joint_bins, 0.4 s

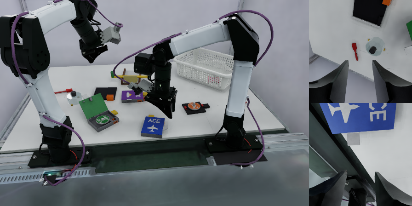R joints 64 92 68 -64 0 -2, 113 -85 91, -1 3 -100, 91 -41 -2, 45. L joints -20 83 87 -62 4 65, 334 210 237, 46 -24 -85, -89 -13 -44, 40. Camera -575 52 607, 82 -9 -56, -11 -99 0

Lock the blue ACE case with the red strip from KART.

140 137 125 142 129 120 127 153 161 162 113 116 143 111
